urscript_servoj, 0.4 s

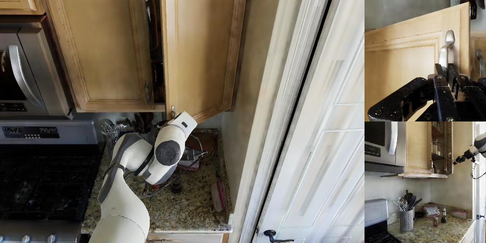R joints 15 -30 -30 -131 19 166 -38, 572 -192 605, 90 0 -43, -1 100 -2, 12. Camera -247 -249 1290, 77 3 -64, 4 -100 0
servoj([0.2531, -0.5321, -0.5254, -2.2929, 0.3312, 2.8988, -0.6547])
rq_move(220)

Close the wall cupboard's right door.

servoj([0.3506, -0.2738, -0.4925, -2.1027, 0.4084, 2.9716, -0.5645])
rq_move(255)
